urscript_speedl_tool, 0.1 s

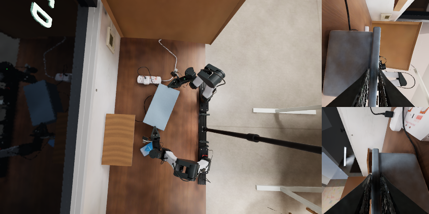R 62 994 273, -92 8 -37, 6 100 6, 18. L -49 999 -55, -9 6 99, -2 -100 6, 18. Camera 1122, 0 99 11, 100 0 0

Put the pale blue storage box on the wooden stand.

speedl(in_tool([-0.082, -0.222, 0.080, 0.17, -0.65, -0.13]), a=5) # right
rq_move(255) # right
speedl(in_tool([-0.040, 0.259, -0.093, -0.13, -0.01, 0.25]), a=5) # left
rq_move(255) # left
